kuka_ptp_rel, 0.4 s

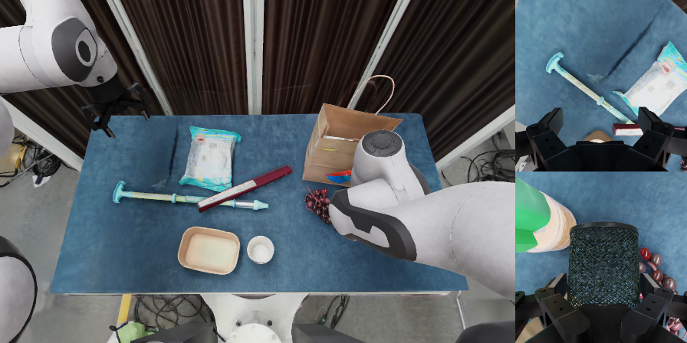R joints -5 5 0 -148 -24 148 124, 425 -310 90, -6 -21 -98, -46 87 -16, 83. L joints 15 15 -9 -103 -1 106 -75, 573 315 258, -19 -7 -98, 60 -80 -5, 85. Camera 175 -19 872, 41 1 -91, 2 -100 -1

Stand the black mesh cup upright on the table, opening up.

R: PTP_REL {A1 0.41, A2 -5.64, A3 -2.54, A4 -7.27, A5 34.59, A6 4.04, A7 -41.25}
R: GRIP(60.0)
